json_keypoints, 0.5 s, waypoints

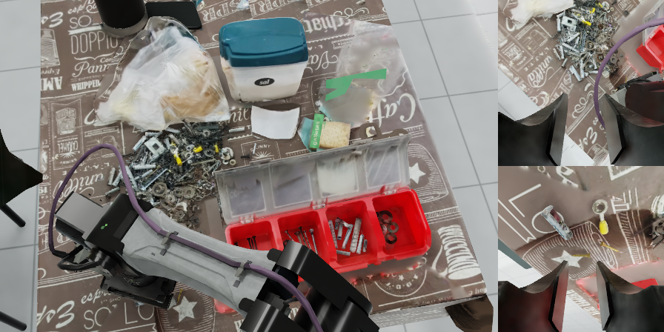R 208 140 31, 1 7 -100, 97 -25 0, 31. L 312 309 237, 58 -57 -58, -56 -80 22, 38. Camera -1 -1 868, 45 3 -89, 1 -100 -2
{"right": {"points": [206.5, 131.9, 151.0, 183.5, 146.1, 31.3, 232.5, 133.5, 31.1]}, "left": {"points": [242.7, 377.8, 306.9, 296.2, 286.2, 243.7, 328.6, 332.4, 230.8]}}

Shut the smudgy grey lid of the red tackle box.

{"right": {"points": [220.2, 73.6, 218.6, 219.6, 106.0, 100.4, 257.8, 74.5, 102.0]}, "left": {"points": [242.9, 378.6, 305.6, 296.1, 286.5, 242.9, 328.8, 332.8, 229.6]}}
